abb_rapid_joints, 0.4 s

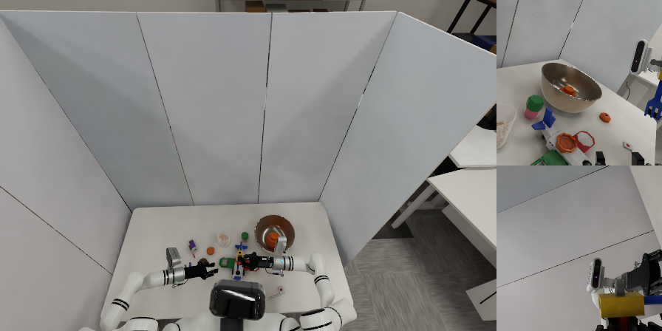R joints 15 104 -101 -60 -46 -88 -182, 276 -30 296, 4 99 13, -30 14 -95, 17. L joints 0 -86 111 92 63 54 -117, 288 94 188, 28 -87 -41, -80 -45 40, 35. Camera -84 -34 1295, 66 -4 -75, -4 -100 1
T_ROB_R: MoveAbsJ [15.1,103.9,-100.8,-59.7,-45.7,-87.6,-182.2], vmax, fine, tool0;
T_ROB_R: g_MoveTo 16.9;
T_ROB_L: MoveAbsJ [-0.2,-85.8,110.8,91.5,63.1,53.8,-116.9], vmax, fine, tool0;
T_ROB_L: g_MoveTo 35.2;

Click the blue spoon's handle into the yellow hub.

T_ROB_R: g_MoveTo 0.0;
T_ROB_L: MoveAbsJ [3.1,-74.4,123.1,110.8,95.8,29.6,-162.5], vmax, fine, tool0;
T_ROB_L: g_MoveTo 35.8;
